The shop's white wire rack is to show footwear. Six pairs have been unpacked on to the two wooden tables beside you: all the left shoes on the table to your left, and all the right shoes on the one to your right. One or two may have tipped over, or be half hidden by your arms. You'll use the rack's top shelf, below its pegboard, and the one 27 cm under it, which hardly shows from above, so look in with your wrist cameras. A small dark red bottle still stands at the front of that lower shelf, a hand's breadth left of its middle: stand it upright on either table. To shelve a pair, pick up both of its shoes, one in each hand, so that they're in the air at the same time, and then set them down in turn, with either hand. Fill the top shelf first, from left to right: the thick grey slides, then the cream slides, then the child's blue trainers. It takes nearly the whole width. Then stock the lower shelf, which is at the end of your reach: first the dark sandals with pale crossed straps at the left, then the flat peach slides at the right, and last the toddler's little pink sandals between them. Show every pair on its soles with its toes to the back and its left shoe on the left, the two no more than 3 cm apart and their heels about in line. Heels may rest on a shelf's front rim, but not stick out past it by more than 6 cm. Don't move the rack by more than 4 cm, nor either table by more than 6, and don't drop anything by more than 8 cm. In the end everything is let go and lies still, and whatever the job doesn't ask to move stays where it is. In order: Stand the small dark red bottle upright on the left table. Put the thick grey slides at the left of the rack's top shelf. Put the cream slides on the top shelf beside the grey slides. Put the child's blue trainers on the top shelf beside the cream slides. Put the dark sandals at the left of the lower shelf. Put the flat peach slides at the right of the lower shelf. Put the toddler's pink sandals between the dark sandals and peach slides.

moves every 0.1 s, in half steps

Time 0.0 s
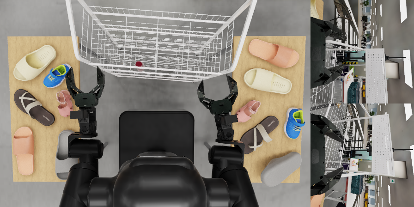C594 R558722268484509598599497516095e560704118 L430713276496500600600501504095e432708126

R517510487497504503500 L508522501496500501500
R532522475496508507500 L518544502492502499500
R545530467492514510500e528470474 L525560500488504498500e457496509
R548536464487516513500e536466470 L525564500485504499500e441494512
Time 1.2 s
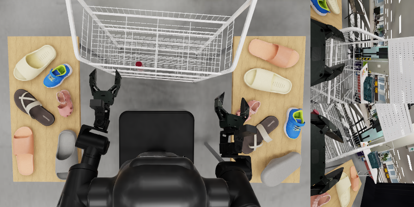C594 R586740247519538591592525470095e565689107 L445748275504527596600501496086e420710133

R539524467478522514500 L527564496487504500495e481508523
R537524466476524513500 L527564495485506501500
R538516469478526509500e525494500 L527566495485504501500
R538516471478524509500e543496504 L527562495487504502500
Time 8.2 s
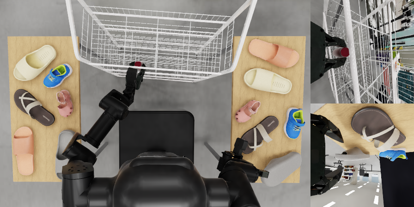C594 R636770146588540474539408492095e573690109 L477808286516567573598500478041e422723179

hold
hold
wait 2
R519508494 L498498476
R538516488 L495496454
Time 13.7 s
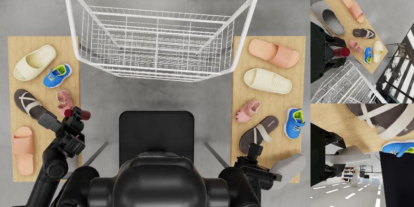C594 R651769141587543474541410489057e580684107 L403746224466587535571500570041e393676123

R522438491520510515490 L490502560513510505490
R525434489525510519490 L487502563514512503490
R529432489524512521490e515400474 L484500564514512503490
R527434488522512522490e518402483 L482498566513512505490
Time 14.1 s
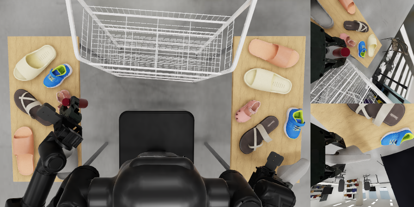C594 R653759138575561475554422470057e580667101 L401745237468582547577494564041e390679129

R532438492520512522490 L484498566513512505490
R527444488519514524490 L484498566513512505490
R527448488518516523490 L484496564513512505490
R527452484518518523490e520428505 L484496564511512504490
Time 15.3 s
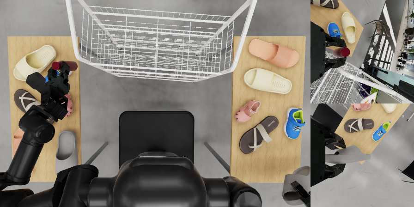C594 R659739134521598494557483419056e590638103 L392743280480565574593488535041e377680154

R499500496523526514490 L478508564505512504490
R496506494524528510490 L478512564504514506490
R488514498526528509490 L474516563502514507490
R485520499528528505490 L475522561500514506490
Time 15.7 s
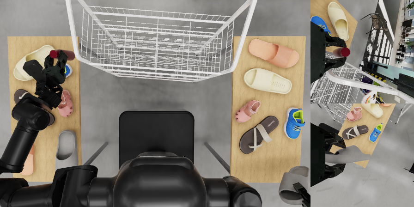C594 R657740134513599509541502409056e588640102 L389746293487562577597491524041e374678166

R484526503529526501490 L472522562499516508490
R481528506532526500490e454530480 L473524561499518508490
R478532507532524498490e445532481 L472526558497520509490e508516551
R475536504531522496490 L472528556493522508490
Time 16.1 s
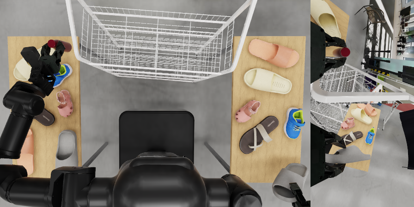C594 R653746134518595527524523406056e578647098 L385751305495564577600497509041e374679177

R476532509527516495490 L479536543492518506490
R481526512525512496490 L483544532492516506490
R487522513523510495490e466514495 L494552513495508502490
R487524508521510494490e478480497 L494548504
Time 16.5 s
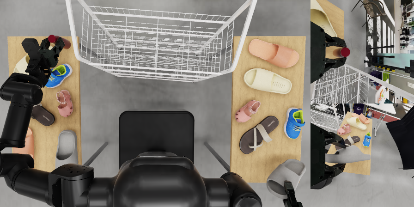C594 R650751136525587542517538409056e568652096 L383760310500567575600501499041e377684184

R477532505526510492490 L500544500
R469540504530512491490 L500536500
R462548500532512492490e494488500 L497516503500500500532
R466548501533510490490e496514499 L499506502500500500532
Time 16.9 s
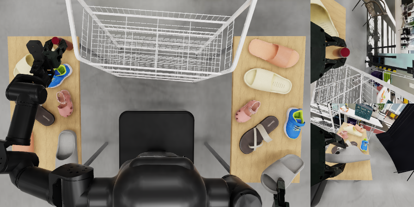C594 R645758138535573559515557419056e565649096 L383766310500567574600500499051e379688185

R465552498533508490490 L499498502500500500528
R468552506536508489490 L501504498498500499512
R473550505534508488490e498566506
R476544502527506488490e506560508
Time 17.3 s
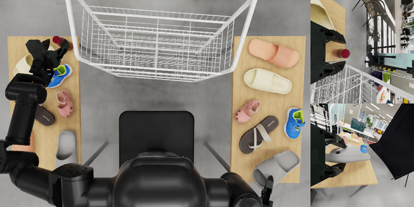C594 R640765140544555571517573433055e564658096 L383765311500567574600501499071e379687185

R480538502520504492490 L501504498
R486530504516502495490
R492524504514500496490
R494520500510500495490e526522509
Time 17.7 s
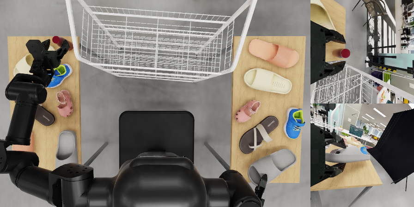C594 R637771140548542577520580444055e565669098 L383766310500567574600500499071e379688185

R495516502508500494490e533514507
R489520502507498498490
R491518501507500498490
R497514503508500496490
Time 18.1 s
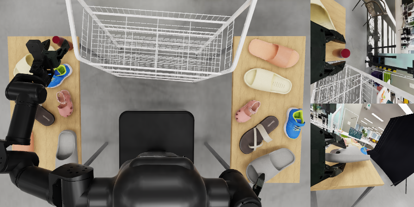C594 R636775140548537579522583448055e568673100 L383766310500567574600500499071e380688185

R497510503508500496490e526514509
R497508501e528502505
R493506502
hold
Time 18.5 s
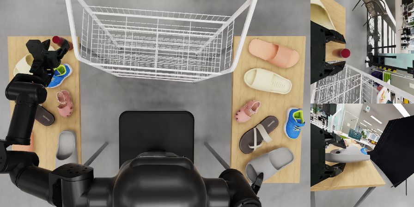C594 R635776141549534580523584450055e571674101 L383766310500567574600500499071e380688185

hold
hold
hold
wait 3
R501508498504500501490 L500484481
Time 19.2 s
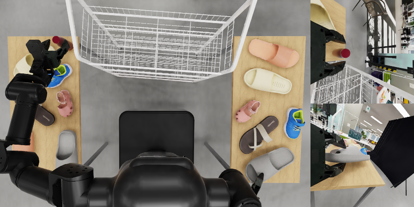C594 R636776140549534581523584451055e572675101 L383766309500567574600500500071e379686184

R499516496510500501490 L500468464
R499522496512502502490 L497454459502500501500
R499524496512502502490e526538524 L502456456503498499500
R499520496510500501490e530536525 L501480466505486491500
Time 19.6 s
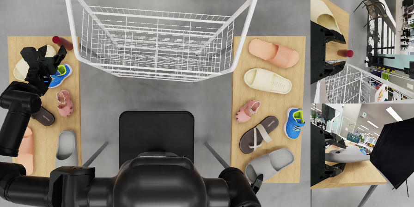C594 R636779139549527583523588458055e575682105 L382758302499566575600498503071e374677177

R495524496508498503490 L500500477508476482500
R498516495505502504524 L495514471506472477500
R500508500501502503524 L488514466503470478500
R499502502500500500520 L485514459501468479500
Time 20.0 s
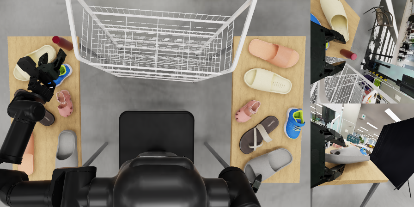C594 R636781139549525583521589461072e577686107 L380760295493564576595481525071e375680170

R499502502500500500509 L485516452499470478500
R486502480e509502503 L481514449496470480494
R474504459e506508506 L478514446494468479494e517522451
R462510445 L480514447493468478491e519524451
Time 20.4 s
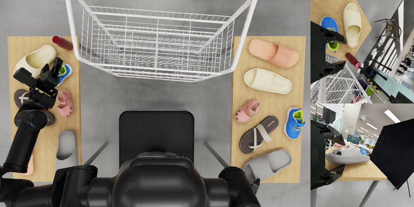C594 R633781133549524584522590461077e577687108 L376764284486569571582468547066e377683161

R463506441 L479514444492468480494
R465494442 L480510449493470483492
R469484449 L480512447491468482494
R475462462 L481512445491468482492
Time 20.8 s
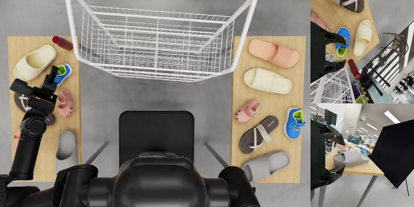C594 R627778123549524584522589461077e575687108 L371768272480576562563461567057e381687152

R479446468 L481510445491468482494
R490452473493496508500 L481510443491468482492
R499468478486492516500 L482508447493468485495
R518482485478490520500 L483508444491466484493
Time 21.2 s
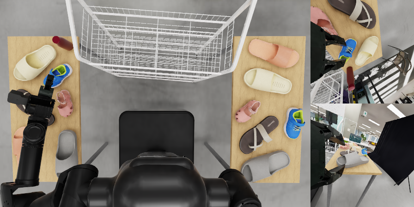C594 R626770117544535583516587454077e578673102 L368771259477583551540460583049e386689145

R529494489473490523500 L485508444491466484495
R542496502471490524489e575422509 L483506444493466485492
R547498510471488524489e582426520 L487506440493466485494
R544502519471486524484 L487506440492466487495
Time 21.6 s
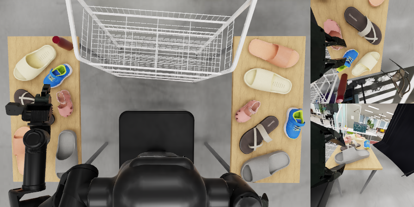C594 R635770117530559575506577437068e592657104 L365773247475589539512463592042e391693139

R549502523469488521489 L490506442492466487500
R548500533468488519485 L491506440492466487500e537524477
R545498535468488519489 L492504438491464489500e539524478
R540496537468488519485 L494502439491464489500
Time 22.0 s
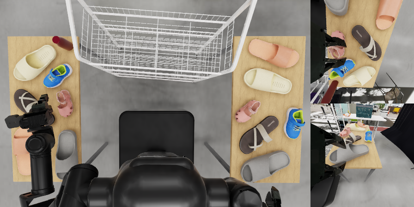C594 R644771122517576562502563422054e606646112 L363775234475593527487469594040e398696135

R538498538467488516490 L497502440493464489500
R533496541468486514490 L496504437493464489500
R531494540468486514494 L499504436493464489500
R526494541466486514500 L497500434492464491500
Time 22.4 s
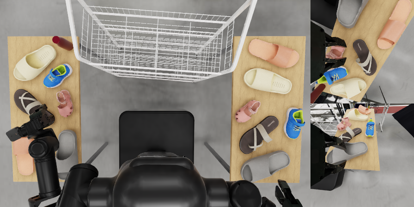C594 R653771130502592539504539408041e620637129 L363777219478597514457478588040e405699131

R524494542464484511500 L500500432492464493500
R515494548466484512500 L502500433493464496500
R510496552466484512500 L504498434493464496500e506488481
R501500558466482512500e520496547 L504498432491464495500e495480484
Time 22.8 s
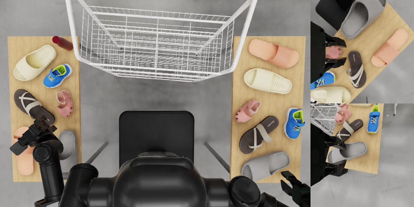C594 R656770139491599512513513402041e626633143 L363777204481598502434485573040e409700127

R493504563468482512500e519506544 L504496434491464497500
R487506569471482511500 L508496433492464497500
R484506566469480511500 L510496434492466497500e494482485
R477504566469480511500 L508492433490464499500e479472488
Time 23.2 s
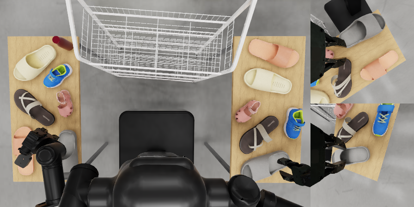C594 R653771149483598489524493403041e630635151 L365777191484598493418491556040e410698125

R477502568471480509500 L507488435488466498500
R486500542485488506500 L508492465494482498500
R497500516 L504492470494484500500
R504498493 L507488462492478499500e460466501
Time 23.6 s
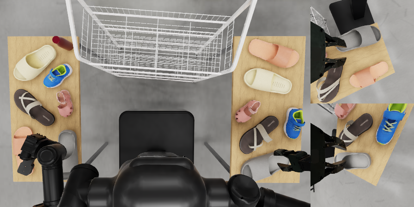C594 R650772159480595476533483407041e632639157 L367775180488598482407496538040e407695124

R501498496 L506490464492480499500e454460503
R501498496 L503492478494490500500
L504492482496492499500
L504492482496488499500
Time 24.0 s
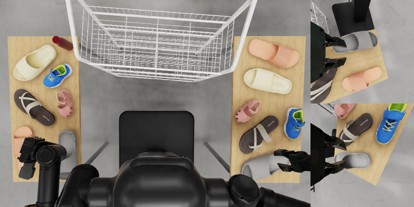C594 R650772158480595476533483407041e632639157 L368774175491597477404498528040e401689124

L503492484496488499500e468474508
L504492489496492499500e470474507
L502492488496494501500
L504494489496494499500
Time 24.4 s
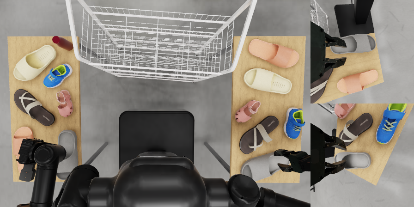C594 R650772158480595475533483407041e632639157 L369773172494596474402500522040e397686126

L505494487496492499500
L499494489498494499500e479478506
L498496495e482480504
L495494502
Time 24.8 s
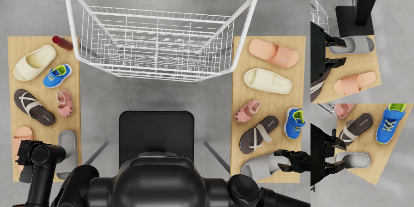C594 R650772158481595475533483407041e632639157 L370772170496596473402501518040e394683126

hold
hold
hold
hold
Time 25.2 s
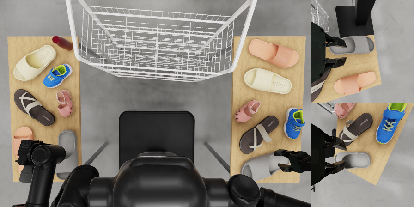C594 R650772158481595475533483407041e632639157 L370772170495596473402501518040e394683126

hold
hold
R494514506500506500500
R485528512500514500500
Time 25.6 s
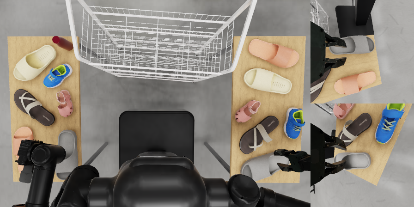C594 R650772158480595476531483406041e632639158 L370772170495596473402500518040e394683126

R480544502499510502500 L496522494
R485552488 L494546487e513516498
R488550485 L498560480e520524498
R489544488 L496560482
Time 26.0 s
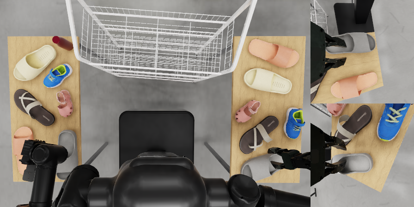C594 R647783158479595477527483405041e634646162 L368781168495596473402500519040e397686126

R491534490 L500550483
R492528493 L503538486
R495516496500502500460 L501520492500500500460
R498506499500502500460 L504508495500500500460
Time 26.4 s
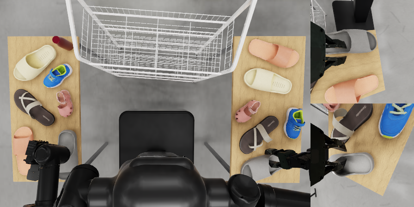C594 R646787156478595477526483405030e634649164 L368787166495596473402500519029e400690126

R500502500500500500470 L503502499500500500471
R499502502500500500489 L503502499500500500491
R497502501500500500493 L503502499500500500493
R497502501500500500494 L503502499500500500494
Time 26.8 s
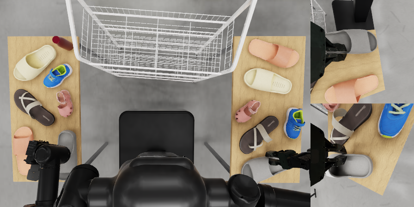C594 R646787156479595477526483405007e634649164 L368787166494596473402499519007e401690125

R497502501500500500494 L503502499500500500494
R497486501 L503486499
R497470501 L503470499
R501456503 L495456502
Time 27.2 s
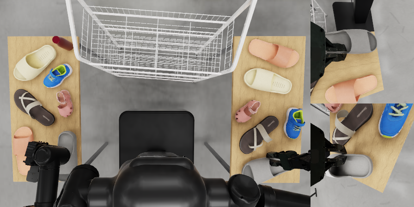C594 R646783156479595476526482405006e633646161 L369783166495596473402500519007e400688124

R499454504 L494452504
R498452506e491468459 L495450502
R498452506e489470458 L496450501
R497474508 L495470502
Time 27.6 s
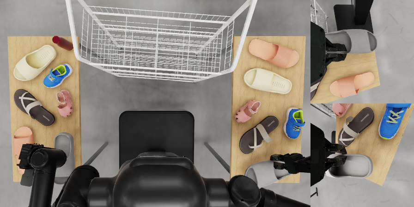C594 R646775156479595476526482405006e632639155 L369775166495596473402500519007e397682123

R498492506 L497490503e488488504
R499500504 L497498501e490492505
R501498503 L495496502
L495498502
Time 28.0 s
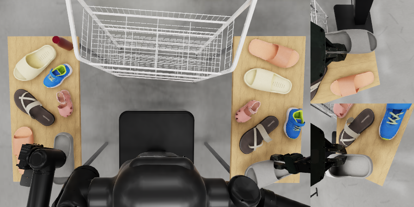C594 R645774156479595477526482405006e631639154 L369774166495596473402500519007e396681123

L497498503
hold
hold
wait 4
R481488500503492503495 L513500517503506497494
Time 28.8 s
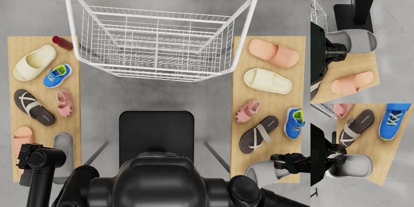C594 R645773156479595477527483405006e631638153 L369773167494596473402500520007e396681123

R465474498506484508495 L526500536506514496494
R447466501509480510495 L536500550508522494494
R440464503511478510495 L540500556509526492494
R434466501511478510495 L542498557509526492494
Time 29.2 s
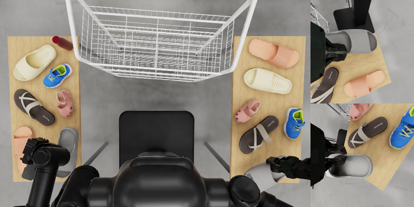C594 R636766155477595479542490410006e628631147 L375773177495598480406502534007e394681125

R434470501512478508495 L542496557510524495494
R430474499514480507495 L542494557510524495494
R428480501515480505495 L544494555508524494494
R425486498516482503495 L544492555508524496494
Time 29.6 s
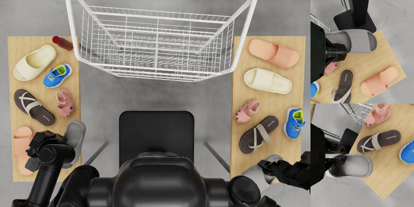C594 R623761154477596484556500417006e622624138 L384772188495599487413503550007e392682128

R423492497518482502495e459484440 L547492554510524495494
R424498495517484500495e457490439 L548492552510522495494
R422504501519486500495 L546492552508522496494e480502529
R420510500519486500495 L548490552510522497494
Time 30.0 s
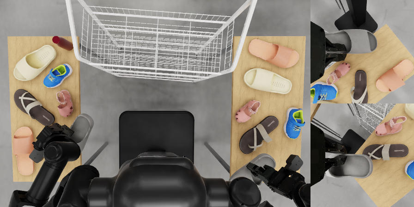C594 R609761153480598494566509426006e613622127 L393770199496600494423501563007e388683134

R422512499517488500495 L548490550510522495494
R421514503515488499495 L551490549508522494494
R423516503513488498495 L549490548510524497494
R420516504513488500495 L551490547510524497494
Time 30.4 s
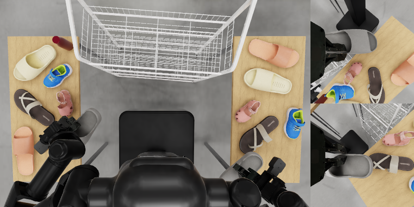C594 R597764152483599501573513433006e607622120 L401768208498600500433498574007e385684139

R422516505511488499495 L554490546510524497494
R423516508509488499495 L551490547510524497494
R423516510509488499495e481530470 L555490544510524495494
R424516512508488501495e484536473 L554490546510524495494e499518529
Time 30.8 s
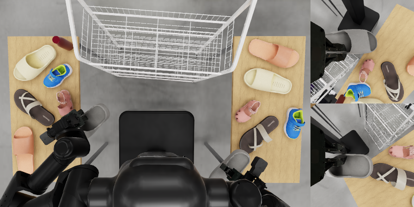C594 R582768153486599506581515443006e603628114 L413766219502600508448494585007e382685147

R425516515508486503495 L555490544510524497494
R426516519506484502495 L555492542511526499494
R423516520506484502495 L555490542513528500494
R426514525508482503495 L555490542513530500494e498516535
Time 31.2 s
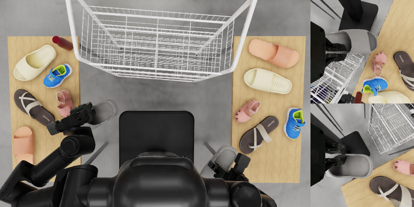C594 R568772156486599508588516454006e604637112 L424764228504599516465486593007e381688155

R428514526505480504495 L554488546512530502494e502518539
R428514530503476503495 L553490542511532504494
R430512537505474504495 L551490543514534507494
R433510542505472504495 L550490540514534507494
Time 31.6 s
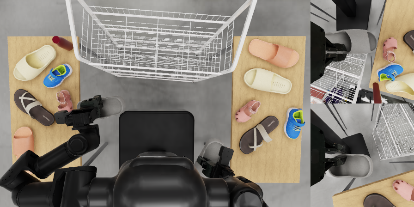C594 R556775162484598507594517471006e608652114 L435761237506597525489476596007e381691164

R436510544505472504495 L550488538513536506494
R441510554506468508495 L548486540514536509494
R447510556504466508495 L546486539515534512494
R460510562505464504495 L545488535513534511494
